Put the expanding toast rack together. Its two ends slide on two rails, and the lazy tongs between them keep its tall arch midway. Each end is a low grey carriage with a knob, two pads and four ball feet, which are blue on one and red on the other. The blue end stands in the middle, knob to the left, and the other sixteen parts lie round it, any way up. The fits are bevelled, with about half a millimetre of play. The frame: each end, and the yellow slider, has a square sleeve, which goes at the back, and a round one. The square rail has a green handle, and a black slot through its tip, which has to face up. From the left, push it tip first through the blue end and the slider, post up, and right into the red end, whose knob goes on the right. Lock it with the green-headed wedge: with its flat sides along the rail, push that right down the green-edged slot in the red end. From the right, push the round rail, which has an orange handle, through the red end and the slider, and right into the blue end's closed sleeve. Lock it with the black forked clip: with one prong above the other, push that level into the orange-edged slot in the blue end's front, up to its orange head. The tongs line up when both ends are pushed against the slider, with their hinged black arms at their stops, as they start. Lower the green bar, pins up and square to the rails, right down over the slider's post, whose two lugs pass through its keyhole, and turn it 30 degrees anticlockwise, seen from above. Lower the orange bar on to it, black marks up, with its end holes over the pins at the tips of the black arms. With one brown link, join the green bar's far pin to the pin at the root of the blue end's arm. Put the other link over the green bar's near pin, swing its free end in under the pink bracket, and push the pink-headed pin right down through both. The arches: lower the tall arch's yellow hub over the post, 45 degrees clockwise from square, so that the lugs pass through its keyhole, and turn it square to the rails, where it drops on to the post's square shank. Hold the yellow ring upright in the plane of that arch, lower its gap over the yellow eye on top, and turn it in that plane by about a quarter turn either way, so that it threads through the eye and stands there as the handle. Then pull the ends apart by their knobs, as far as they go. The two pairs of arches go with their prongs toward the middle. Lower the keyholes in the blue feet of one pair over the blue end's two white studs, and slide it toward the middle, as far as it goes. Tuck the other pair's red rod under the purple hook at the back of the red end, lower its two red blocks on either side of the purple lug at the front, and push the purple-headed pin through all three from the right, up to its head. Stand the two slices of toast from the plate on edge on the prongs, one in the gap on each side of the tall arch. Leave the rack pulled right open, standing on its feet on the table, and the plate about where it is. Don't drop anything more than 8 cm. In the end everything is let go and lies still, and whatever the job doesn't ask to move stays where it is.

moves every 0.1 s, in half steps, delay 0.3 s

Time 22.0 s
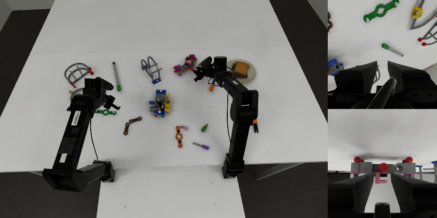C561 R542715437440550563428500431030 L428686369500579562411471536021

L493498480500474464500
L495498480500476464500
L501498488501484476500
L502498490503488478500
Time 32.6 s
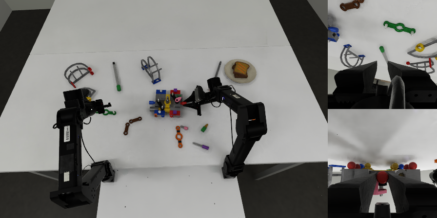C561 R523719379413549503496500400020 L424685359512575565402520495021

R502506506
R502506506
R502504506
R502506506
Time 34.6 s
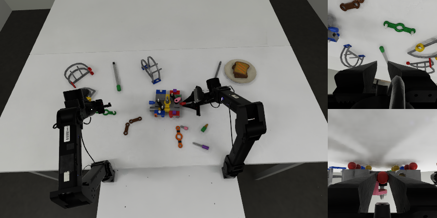C561 R523720380414550505495501400029 L424685359512575565402520495021

R512484495
R506484494500496506500
R508482494500496506500
R510482494500498506500
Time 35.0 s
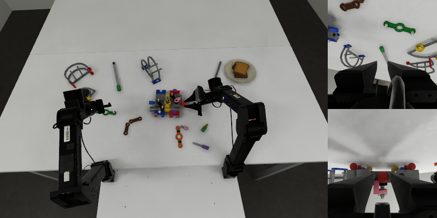C561 R526719380414551505495500400029 L424685359512575565402520495021

R512484493
R510482494
R504484494500496506500
R500486494500496506500
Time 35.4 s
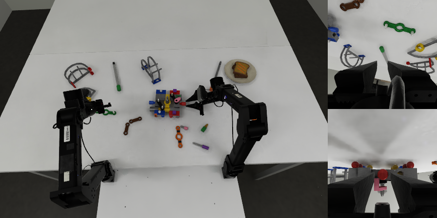C561 R528718380414551504495500400029 L424685359512575565402520495021

R498488494500498506500
R498490494
R498490496
R498490496
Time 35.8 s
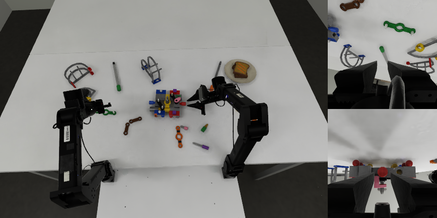C561 R528717379414551504496500400029 L424685359512575565402520495021

R498492496
R498496498
hold
hold
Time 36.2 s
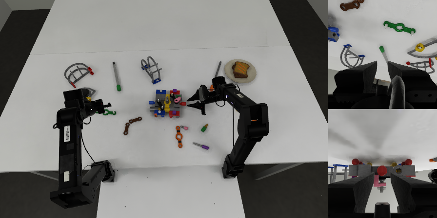C561 R528716379413549504496500400029 L424685359512575565402520495021

hold
L495496526494498500500
L492494550490496500500
L491498564486494501500
L491502564486492501500
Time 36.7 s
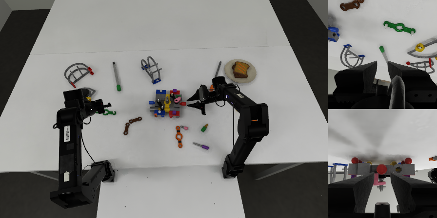C561 R528716379413549503496500400029 L423684360512576564402520495021

L493504564488492501500
L493510562486492503500
L495516560486492503500
L497520560488492503500
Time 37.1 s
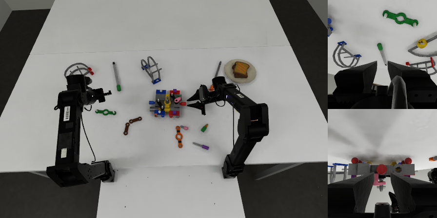C561 R528716379413549503496500400029 L422684375509582557402519489021

L499524560488492503500
L499526560488492503500
L499532556488492505500
L501534554488492505500
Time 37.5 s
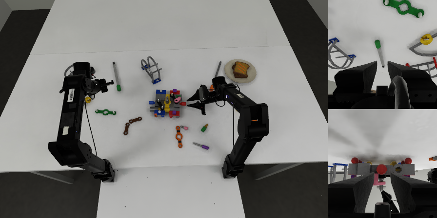C561 R528716379413549503496500400029 L422688388506586551403516483021

L503538554488494505500
L505542552488494505500
L506544548488494505500
L506546546488494505500
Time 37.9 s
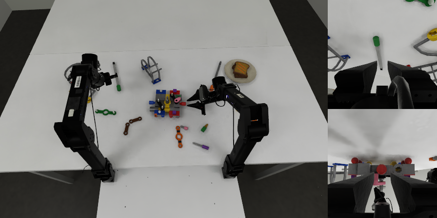C561 R528716379413549503496500400029 L423694400502589545403513479021

L506550544490492508500
L508552542490492508500
L505534526492496506500
L503532520494496506500
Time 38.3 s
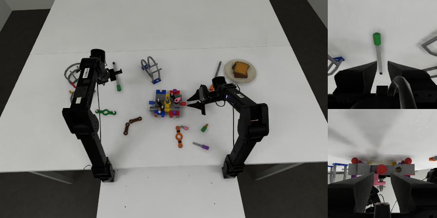C561 R528716379413549503496500400029 L424702408498592540404509475021

L503532522494496506500
L507538524492496506500
L503528512494498504500
L500524506494498504505
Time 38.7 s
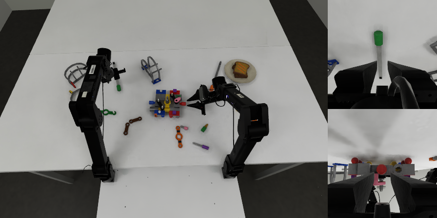C561 R528716379413549503496500400029 L425708414495593537404506473021

L500522508496498504505
L502526508494498504500
L504522508496498504500
L502520506496498504500
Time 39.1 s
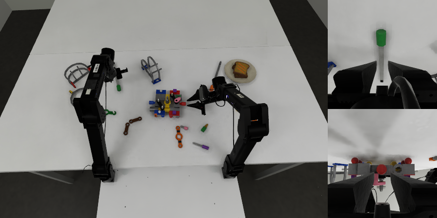C561 R528716379413549503496500400029 L426712417493594535404504472025

L502520508496498504500
L502520508496498504500
L500520504496498504500
L498514500
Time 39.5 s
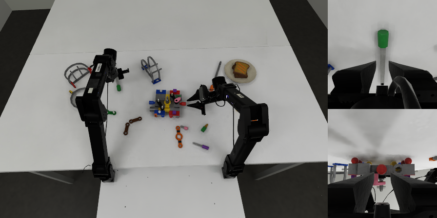C561 R528716379413549503496500400029 L427715419493594534404503471025

L498510500
L498508498
L498508498
L498508498
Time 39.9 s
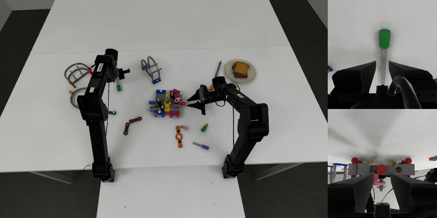C561 R528716379413549503496500400029 L427716419492594533404502471025

L498508498
L498508498
L500504498
hold
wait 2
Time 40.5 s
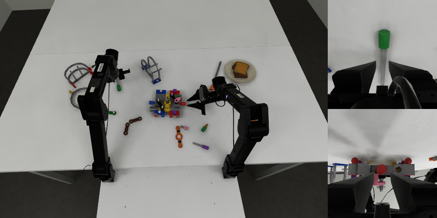C561 R528716379413549503496500400029 L427716419491594533404501470025

hold
L498514506
L496526510
L495530512
L494524510
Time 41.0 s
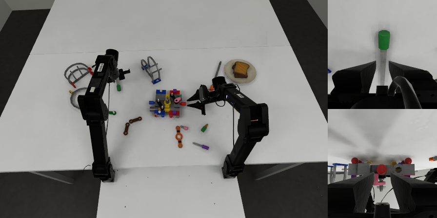C561 R528716379413549503496500400029 L427718419491594532404501470025

L496518510
L496518508
L498512506
L498506504
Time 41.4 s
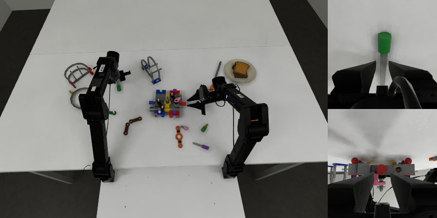C561 R528716379413549503496500400029 L427722421491594532405501470025

L498500502500500500474
L498500502502500500474
L498500502500502500487
L498500502500502500487
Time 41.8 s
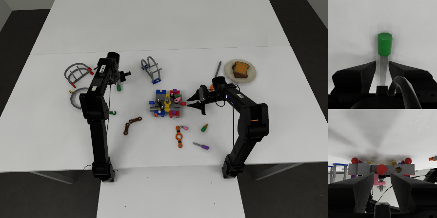C561 R528716379413549503496500400029 L427724421491594532405501470013

L498500500500500500487
L498480500
L498460500
L500446502
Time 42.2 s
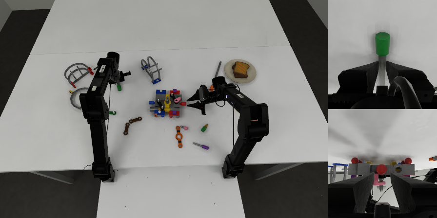C561 R528716379413549503496500400029 L426723421491594532405501470014

L500444500
L500470496
L500490496
hold
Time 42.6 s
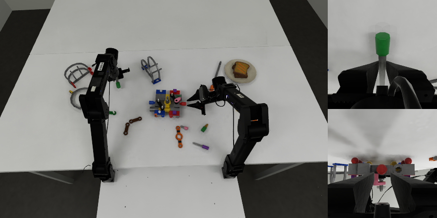C561 R528716379413549503496500400029 L426714422491594533405501470014

L502496502
L502494502
L500494502
L500496502
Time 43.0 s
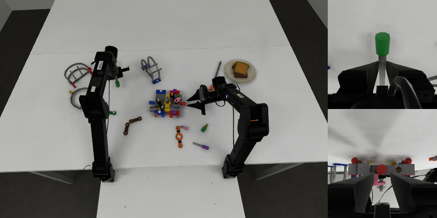C561 R528716379413549503496500400029 L426714421490595531405500470014

L502496502
hold
hold
hold
hold
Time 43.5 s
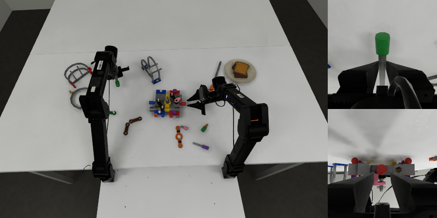C561 R528716379413549503496500400029 L426714422491594532405501470014

R502498500 L504500494498514502490
R504498502500500498500 L507500486494526502490
R504498500 L509498482492536502490
R502498500 L509494480492540504490
L507494476490544504490
L507496476490544502490
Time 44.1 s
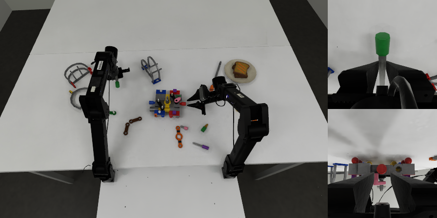C561 R528716379413549503496500400029 L427714420494595530401499483014

L509494476492544500490
L509492476494544500490
L511492477492546500490
L511494477492546500490
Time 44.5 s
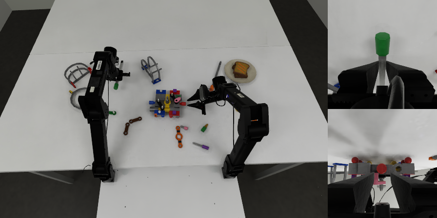C561 R528716379413549503496500400029 L428714416499597525401496510014

L511496477494546498490
L513498475494544496490
L513494475494544496490
L515494475496546494490
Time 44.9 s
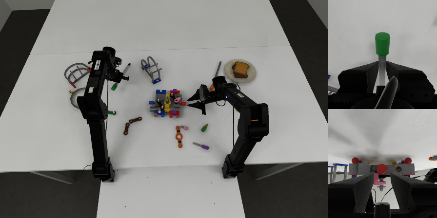C561 R529716379413550503496500400029 L430713412505598520407497538014

L515498475496546494490
L515500475496546492490
L515504475496546492490
L515506473498546490490
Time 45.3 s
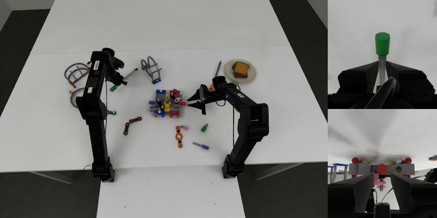C561 R529716379413550503496500400029 L432713408511598515422499562014

L517508473498546490490
L519506475501546488490
L519506475503544488490
L519506475503544486490
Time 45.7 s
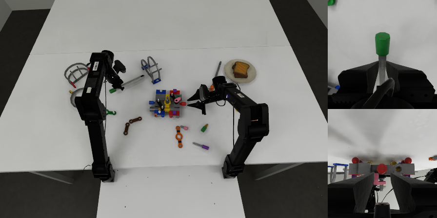C561 R529716379413550503496500400029 L433715404517598509442502582014

L519504475503544486490
L521504473503544486490
L517500481501530488490
L517498483503526486490
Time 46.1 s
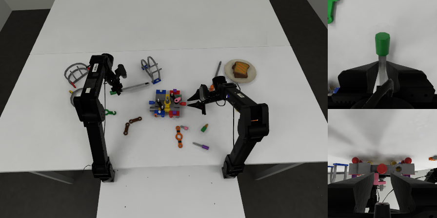C561 R529716379413550503496500400029 L435717400523597505467503594014

L517500481501524486490
L517500479501526486490
L515498483501518488490
L515498483501518488490
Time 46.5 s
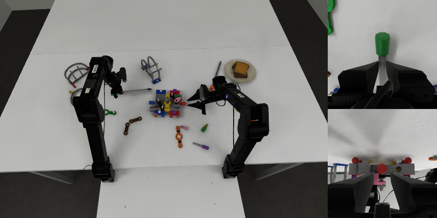C561 R529716379413550503496500400029 L437718398527596502485502599014

L515498481501520488490
L517498479501522486490
L513496483499514488490
L513494489498506490490
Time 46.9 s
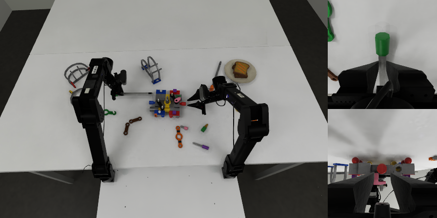C561 R529716379413550503496500400029 L438719396530595501498500600014

L511494488496500492490
L511494488496500492490
L510494490496500492490
L510494490496500492490
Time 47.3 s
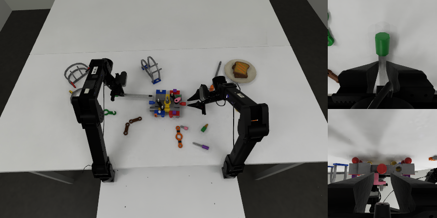C561 R529716379413550503496500400029 L438720395532595500504499600014

L508496490496500494490
L504498494
L502498496
hold
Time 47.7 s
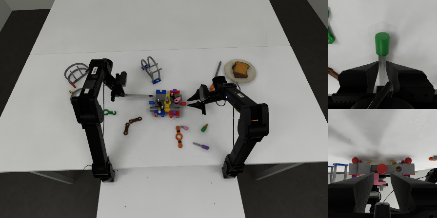C561 R529716379413550503496500400029 L439719394534594499504500600014

hold
hold
hold
R488508501
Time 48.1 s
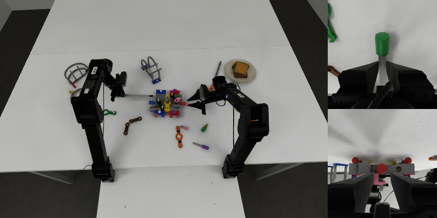C561 R529716379413550504496500400029 L439719394535594498505501600014

R476514501
R474516503
R474516503
R480514503 L506500500
R482514501 L510500500500500498490
R490510502 L516498499
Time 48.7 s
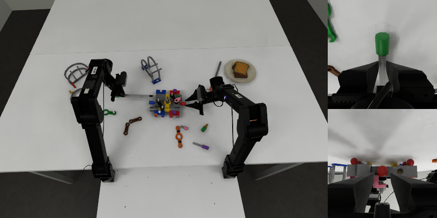C561 R525717380413550504496502400029 L439719394535594498505500600014

R496508502 L518500499
R500506502498500500471 L518500499
R500506500498500500471 L518500501
R500504500498500500481 L518500501
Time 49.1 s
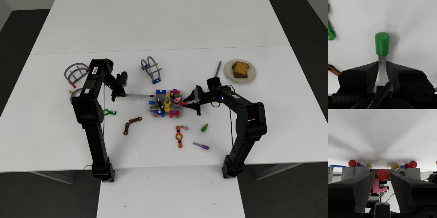C561 R523719380413550504496501400024 L442718394536593498506500600014

R500504500498500500481 L518502501
R500504500498500500481 L512500501
L508500500
hold
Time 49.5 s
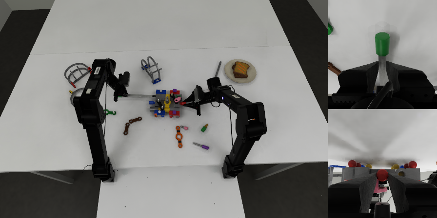C561 R523719380413549504496501400020 L444719394536593498506500600014

hold
hold
hold
hold
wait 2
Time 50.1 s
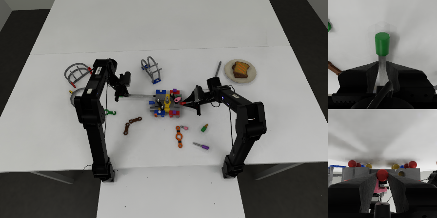C561 R523719380413549504496501400020 L445719394536593498505500600014

hold
L514500499
L528500497
L536500496502498498490
L536500496
L534500498
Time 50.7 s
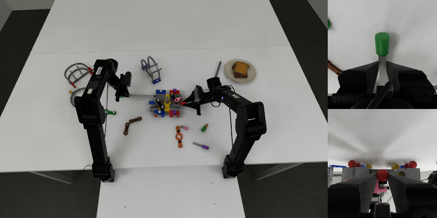C561 R523719380413549504496501400020 L449719393536593498505500600014

L536500498
L536498498
L536498498
L536498500
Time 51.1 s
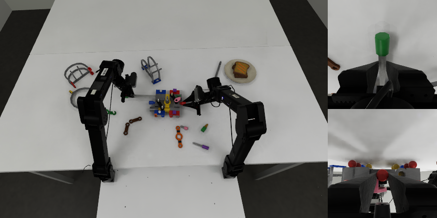C561 R523719380413549504496501400020 L455719393536593499504499600014

L538498500
L538500500
L540500500
L544502498
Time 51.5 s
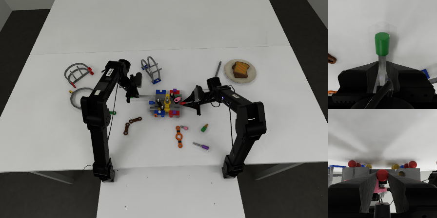C561 R523719380413549504496501400020 L461718392535593499504500600014

L548502498
L546502498
L544502498
L534500500
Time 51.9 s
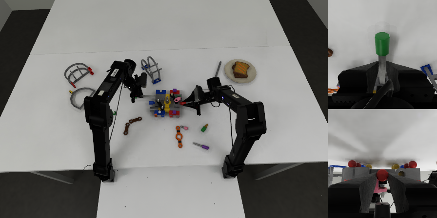C561 R523719380413549504496501400020 L468718392535594499503499600014

L532500500
L530500499
L522500499
L522500499
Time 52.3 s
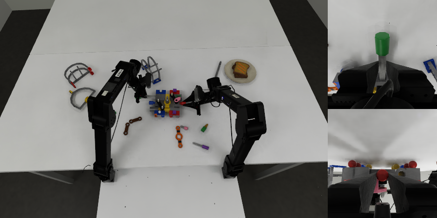C561 R523719380413549504496501400020 L472718392534594499503500600014

L526500499
L526500499
L528500499
L532500500
